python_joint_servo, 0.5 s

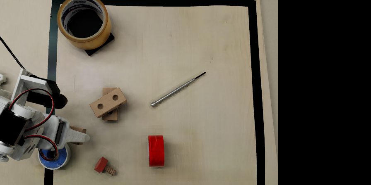R joints 26 -16 28 80 15, 144 -70 65, -1 1 -100, -97 24 1, 61. Camera 286 -73 549, -1 14 -99, 100 1 -1
arm.servo_j([0.460, -0.281, 0.485, 1.396, 0.269])
arm.gripper.move(0.061)

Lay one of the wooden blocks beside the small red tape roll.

arm.servo_j([0.343, -0.037, 0.072, 1.547, -0.189])
arm.gripper.move(0.020)
